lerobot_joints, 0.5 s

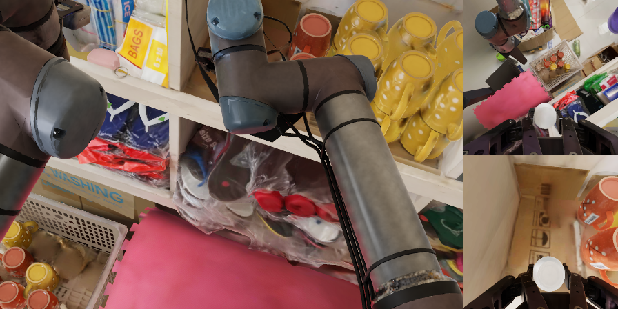R joints 102 -81 86 -115 -98 203, 607 -56 60, 34 -7 -94, -21 -98 0, 51. L joints 61 -99 74 -65 -90 22, 406 208 212, 0 0 -100, 77 64 0, 37. Camera 8 -2 854, 48 -6 -88, 3 -100 8
{"right_j1.pos": 102.1, "right_j2.pos": -80.7, "right_j3.pos": 86.3, "right_j4.pos": -115.1, "right_j5.pos": -98.5, "right_j6.pos": 203.1, "right_grip.pos": 58, "left_j1.pos": 61.4, "left_j2.pos": -98.6, "left_j3.pos": 74.0, "left_j4.pos": -64.8, "left_j5.pos": -89.8, "left_j6.pos": 22.2, "left_grip.pos": 42}

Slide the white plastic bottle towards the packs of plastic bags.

{"right_j1.pos": 102.5, "right_j2.pos": -81.6, "right_j3.pos": 87.9, "right_j4.pos": -116.0, "right_j5.pos": -98.6, "right_j6.pos": 203.5, "right_grip.pos": 13, "left_j1.pos": 61.4, "left_j2.pos": -98.6, "left_j3.pos": 74.0, "left_j4.pos": -64.8, "left_j5.pos": -89.8, "left_j6.pos": 22.2, "left_grip.pos": 0}
